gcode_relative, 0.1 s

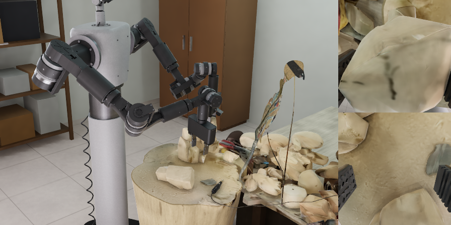R 510 -72 140, -9 15 -98, 85 -50 -15, 71. L 502 148 181, -4 8 -100, -10 -99 -7, 61. Camera 948 -1675 914, -32 88 -34, 94 34 0

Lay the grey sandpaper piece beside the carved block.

T1 G91 G1 X10.6 Y-14.0 Z-22.3 A-2.3 B1.4 C-1.9 S67.0
T2 G91 G1 X0.3 Y1.9 Z-6.5 A0.0 B-0.1 C-0.2 S20.0
